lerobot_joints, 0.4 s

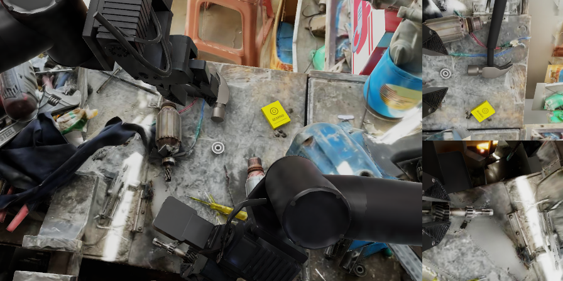R joints -70 -30 87 -127 -120 62 -50, 191 54 22, -3 37 -93, 96 -26 -14, 29. L joints -87 49 -81 -101 169 35 74, 456 93 149, 12 -27 -95, 1 -96 28, 46. Camera 155 12 725, 36 7 -93, 18 -98 0
{"right_j1.pos": -70.1, "right_j2.pos": -29.5, "right_j3.pos": 86.7, "right_j4.pos": -126.9, "right_j5.pos": -120.0, "right_j6.pos": 62.3, "right_j7.pos": -50.0, "right_grip.pos": 28, "left_j1.pos": -86.9, "left_j2.pos": 48.5, "left_j3.pos": -81.0, "left_j4.pos": -101.4, "left_j5.pos": 168.5, "left_j6.pos": 34.6, "left_j7.pos": 73.7, "left_grip.pos": 44}

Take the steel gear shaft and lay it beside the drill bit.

{"right_j1.pos": -71.0, "right_j2.pos": -30.4, "right_j3.pos": 86.2, "right_j4.pos": -127.6, "right_j5.pos": -123.0, "right_j6.pos": 61.5, "right_j7.pos": -51.6, "right_grip.pos": 0, "left_j1.pos": -86.9, "left_j2.pos": 48.4, "left_j3.pos": -81.0, "left_j4.pos": -102.1, "left_j5.pos": 168.7, "left_j6.pos": 33.7, "left_j7.pos": 73.9, "left_grip.pos": 44}
